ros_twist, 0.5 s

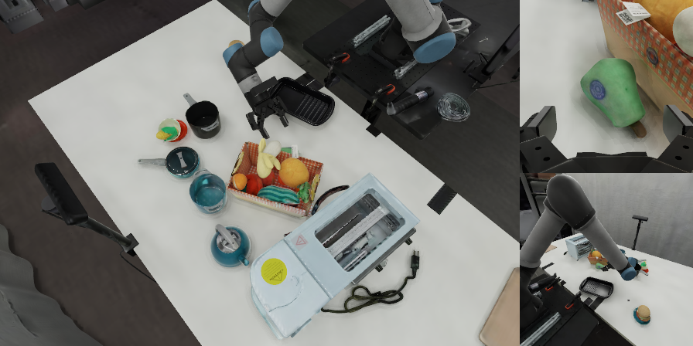R 574 -54 81, 9 84 -54, 99 -2 13, 80. Camera 1043 380 1018, -30 -33 -89, -74 67 0

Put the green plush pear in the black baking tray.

twist: {linear: {x: 0.007, y: 0.080, z: -0.054}, angular: {x: 0.02, y: 0.00, z: 0.05}}
gripper: {position: 0.080}
